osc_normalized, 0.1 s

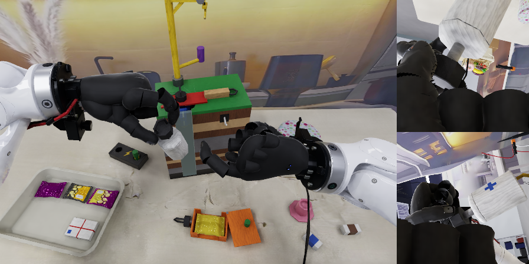R 354 -42 342, 63 68 -38, 28 -65 -71, 55, tips -47 -111 209, -31 -171 210, -30 -119 117, -5 -123 123, 0 -119 94. L 352 53 388, -43 -65 -63, 65 -70 29, 24, tips -3 122 219, 1 151 206, -11 112 130, -3 124 111, 16 121 105. Camera 71 -10 673, 69 2 -72, -2 -100 -4

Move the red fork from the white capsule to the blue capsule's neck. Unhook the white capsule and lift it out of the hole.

[-0.091, 0.010, 0.005, -0.014, -0.163, 0.095, -0.25, 0.000, 0.000, 0.000, 0.000, 0.000, 0.000, 0.000, 0.000, 0.000, 0.000, 0.000, 0.000, 0.000, 0.000, 0.000, -0.083, -0.047, 0.011, 0.073, 0.122, -0.104, 1.00, 0.000, 0.000, 0.000, 0.000, 0.000, 0.000, 0.000, 0.000, 0.000, 0.000, 0.000, 0.000, 0.000, 0.000, 0.000]
